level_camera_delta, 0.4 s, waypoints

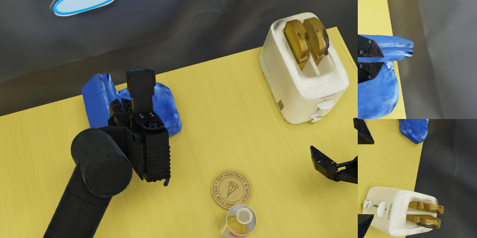R 311 875 320, -44 57 69, 85 0 53, 108. L -124 888 383, -33 69 64, 94 24 23, 9. Camera 1079, 0 93 37, 100 0 0

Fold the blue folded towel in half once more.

L542521517500500504491
